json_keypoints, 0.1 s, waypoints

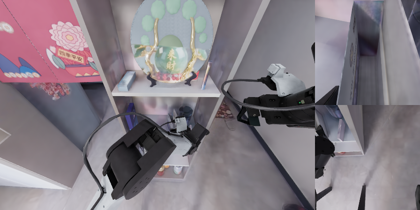R 275 -265 386, 49 0 -87, -1 -100 -1, 98. L 441 -66 92, 83 25 -50, 29 -96 1, 53. Camera 53 5 630, 74 6 -67, 6 -100 -3
{"right": {"points": [216.7, -265.2, 490.7, 276.0, -206.3, 386.3, 274.3, -324.4, 385.6]}, "left": {"points": [341.7, -96.0, 151.5, 451.9, -101.3, 91.8, 430.9, -31.3, 91.4]}}

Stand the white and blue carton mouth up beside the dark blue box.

{"right": {"points": [216.7, -265.2, 490.8, 276.0, -206.2, 386.4, 274.4, -324.4, 385.7]}, "left": {"points": [341.9, -96.4, 151.6, 450.8, -97.7, 91.7, 432.3, -35.7, 91.6]}}
